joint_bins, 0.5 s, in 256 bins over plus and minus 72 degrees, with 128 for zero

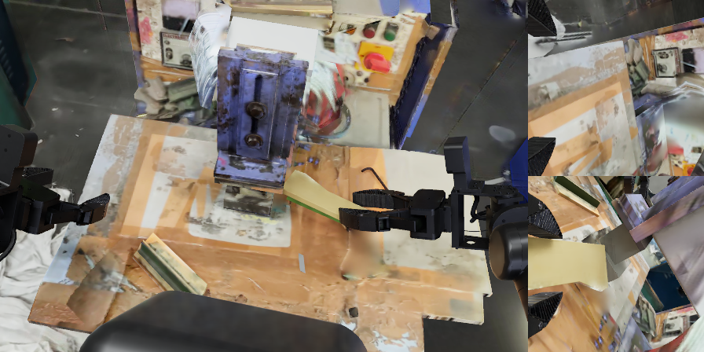R joints -34 -39 24 -86 -36 43 60, 528 -138 91, 20 88 -43, 84 -38 -39, 61. L joints 2 23 18 -136 8 77 -33, 476 324 95, 76 -24 -60, -28 -96 2, 105. Camera -6 -10 841, 60 3 -80, 15 -99 7

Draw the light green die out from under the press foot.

125 127 129 126 126 136 131 113 132 129 126 127 126 119 129 158
